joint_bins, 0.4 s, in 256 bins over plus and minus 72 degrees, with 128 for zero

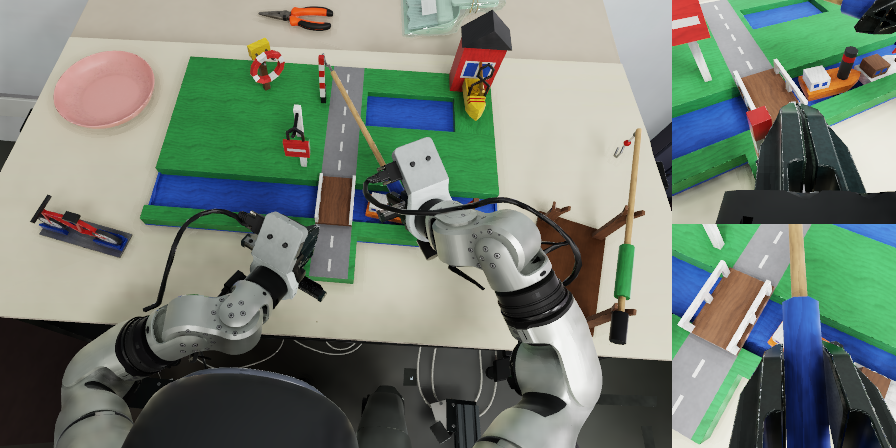R joints -61 -49 23 -2 90 70 -29, 378 -97 127, 66 35 -67, 47 -88 0, 18. L joints -39 41 -34 -41 -76 42 57, 308 16 128, 84 -40 -35, -43 -90 1, 0. Camera 79 -37 660, 42 4 -91, 9 -100 0

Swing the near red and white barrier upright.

147 108 114 111 137 128 134 0 138 130 127 108 123 130 145 0
